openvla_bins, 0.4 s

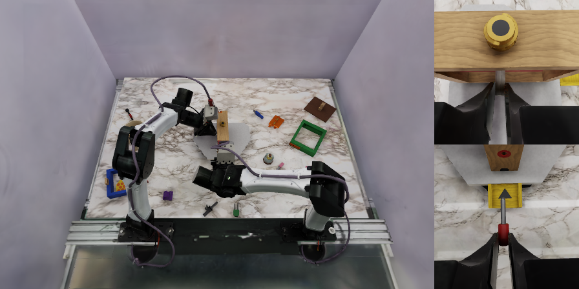R 22 103 921, -1 -35 94, 100 -2 0, 13. L -14 -54 1007, 87 24 44, 1 87 -50, 12. Camera 951, 1 -50 -87

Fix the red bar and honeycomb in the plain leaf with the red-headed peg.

128 117 134 128 128 129 0 129 128 127 128 129 128 0
